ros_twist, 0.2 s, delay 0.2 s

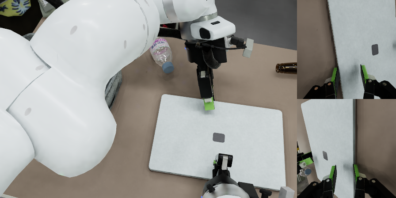R 365 -13 32, 69 4 -72, -72 -5 -69, 38. L 550 31 28, -48 -32 -82, -86 -2 51, 48. Camera 27 58 747, 56 14 -81, 24 -97 0

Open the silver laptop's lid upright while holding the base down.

right_twist: {linear: {x: 0.000, y: 0.001, z: 0.028}, angular: {x: 0.00, y: 0.00, z: 0.00}}
right_gripper: {position: 0.037}
left_twist: {linear: {x: 0.000, y: 0.000, z: 0.000}, angular: {x: 0.00, y: 0.00, z: 0.00}}
left_gripper: {position: 0.047}
